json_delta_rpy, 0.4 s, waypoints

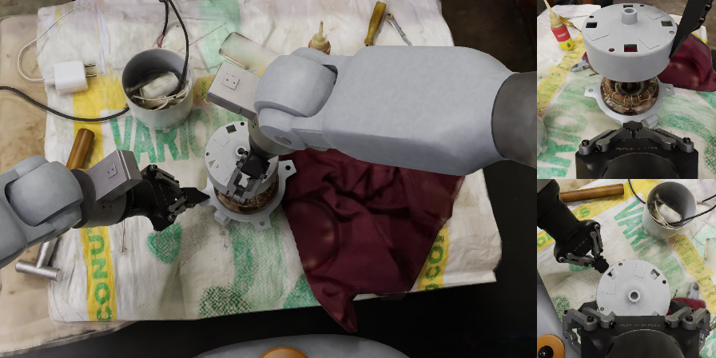R 470 16 148, 12 20 -97, 86 -51 0, 102. L 457 85 51, 16 -63 -76, -97 -24 0, 0. Camera 102 32 1175, 32 -4 -95, -12 -99 0

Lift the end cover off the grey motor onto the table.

{"right": {"position": {"x": -0.2, "y": -2.0, "z": 6.0}, "rotation": {"roll": 0.0, "pitch": -0.2, "yaw": -0.3}, "grip": 0.61}, "left": {"position": {"x": -1.0, "y": 8.2, "z": 2.0}, "rotation": {"roll": 0.7, "pitch": 0.5, "yaw": 0.8}}}
